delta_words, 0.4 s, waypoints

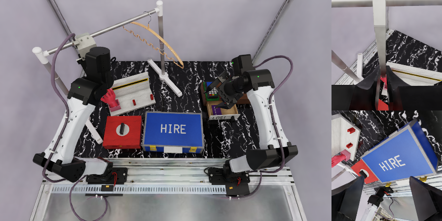R 210 659 447, -25 89 39, 66 45 -60, 76. L -296 526 515, -55 20 81, 83 2 55, 7. Camera 947, 0 86 50, 100 0 0

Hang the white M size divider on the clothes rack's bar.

R tipaway 0 open 1 L left 1 up 8 away 3 tipaway 2 ccw 1 close 7
